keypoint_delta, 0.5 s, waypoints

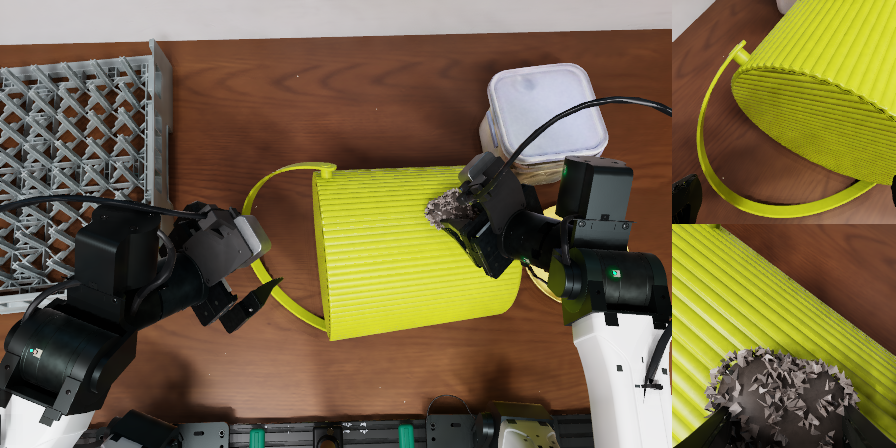R 158 631 226, -55 67 50, 70 3 72, 44. L -100 595 165, 60 63 49, 56 10 -82, 91. Camera 885, 0 95 32, 100 0 0

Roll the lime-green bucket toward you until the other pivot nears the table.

R439502496500503489486506483 L500500500500500501499500500
